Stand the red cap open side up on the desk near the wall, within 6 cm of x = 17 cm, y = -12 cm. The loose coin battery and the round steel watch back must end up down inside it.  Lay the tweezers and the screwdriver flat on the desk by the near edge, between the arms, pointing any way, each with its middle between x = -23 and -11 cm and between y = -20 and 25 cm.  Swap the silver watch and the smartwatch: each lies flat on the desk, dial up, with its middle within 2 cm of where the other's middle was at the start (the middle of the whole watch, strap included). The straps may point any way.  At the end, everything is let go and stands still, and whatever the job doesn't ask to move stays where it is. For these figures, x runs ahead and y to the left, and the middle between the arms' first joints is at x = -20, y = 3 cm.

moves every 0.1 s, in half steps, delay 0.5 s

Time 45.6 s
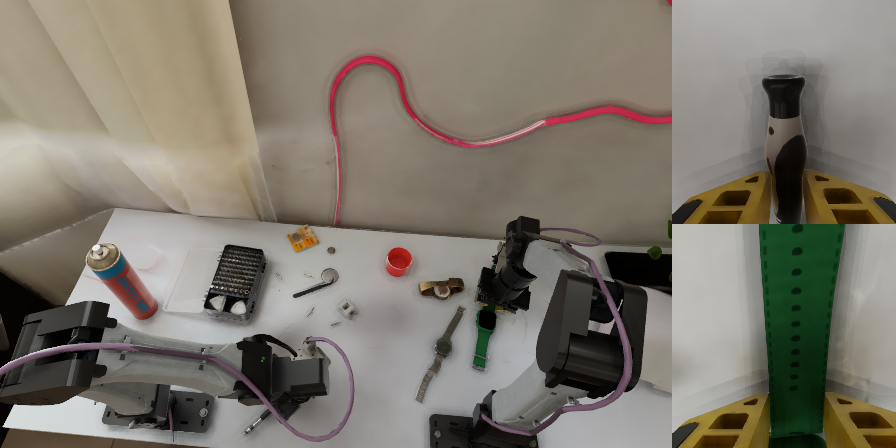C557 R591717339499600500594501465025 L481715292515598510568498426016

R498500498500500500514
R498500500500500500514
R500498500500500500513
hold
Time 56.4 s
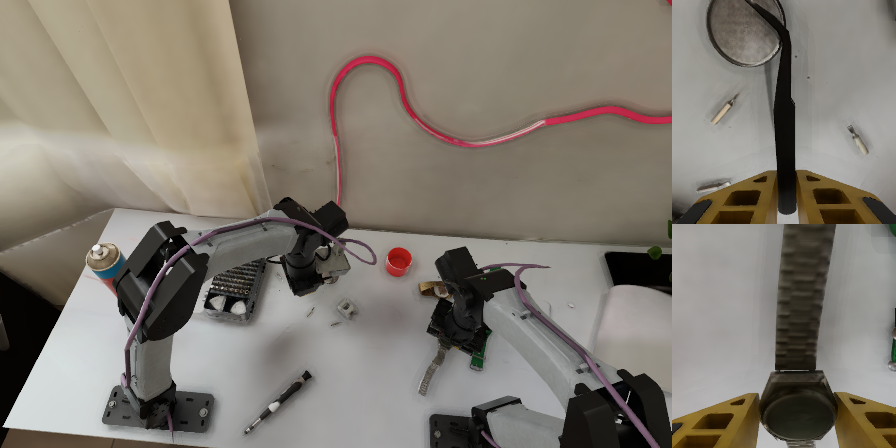C557 R561706316499600500587501451036 L485709345500600500537500407009

R498494504 L504486504
R500496504
R500500502
hold
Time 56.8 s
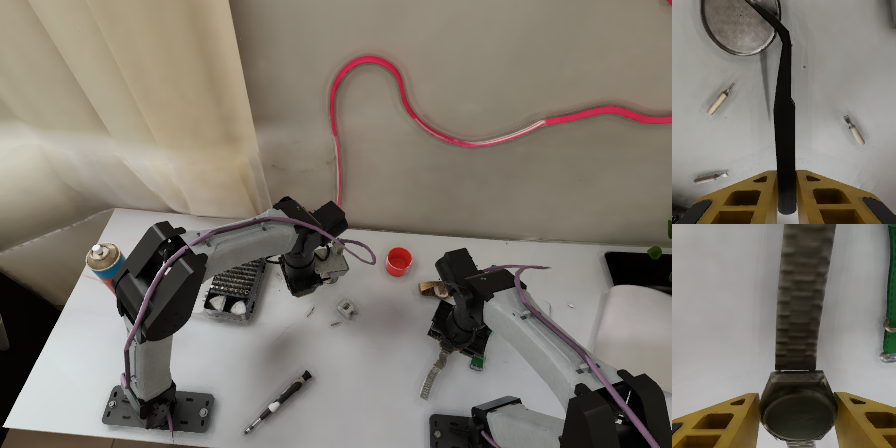C557 R561706315500600498587499451036 L485707344499600499537499407009

hold
hold
hold
hold
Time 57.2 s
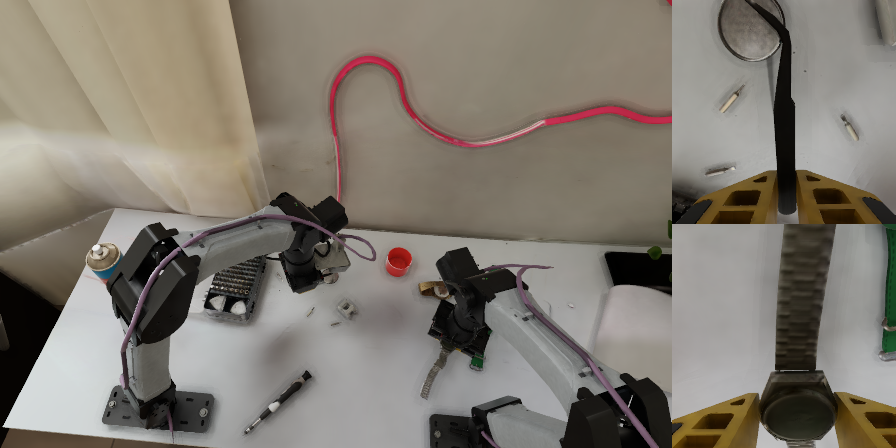C557 R561705315499600499587500451036 L485705345501600500537500407009

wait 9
R521500510500502500490 L503504475
R542500519500504500490 L507504453
R564500529500506500490 L510502426
R568498533500502500490 L514492414
R569498539500500500490 L517486416506498495493
R569496539502496498490 L515488420505494493493
R571498538502496498490 L511492420504494496493
R573498538502496498490 L511494418502492498493
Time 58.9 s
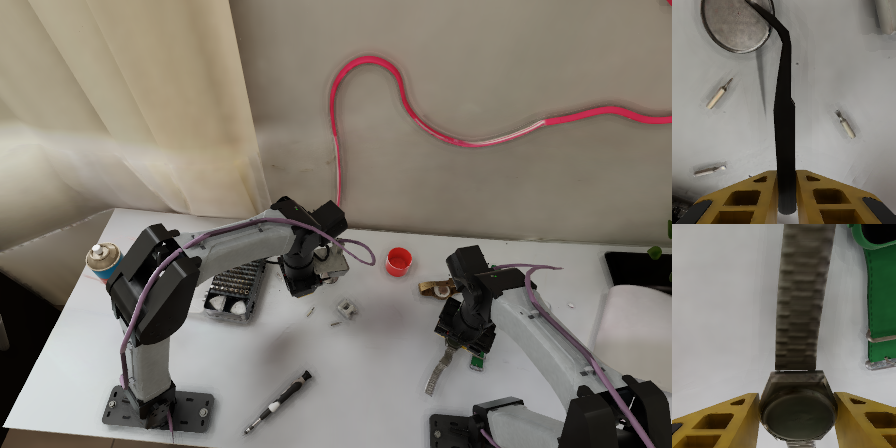C557 R566705316499600499585500448036 L485706342499600499537499407009

R575498538500498498490 L513494418502492498493
R575498540 L511494416502492498493
R575498540500498498490 L509494417502492498493
R577498538 L507496417502490498493
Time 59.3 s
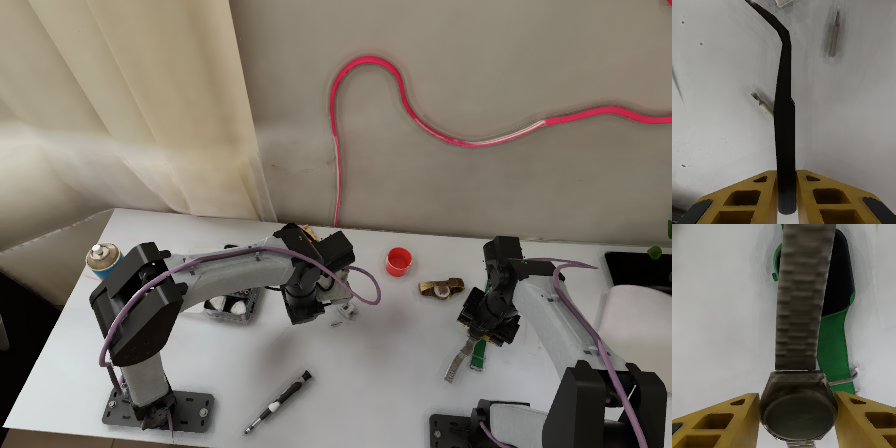C557 R578705321499600499582500443036 L486706328500600499534500406009

R576498536500500498490 L507496417502490498493
R576500534 L507496417502490498493
R574500534498500498490 L507496417502490498493
R574500532498502498490 L507496419502490498493
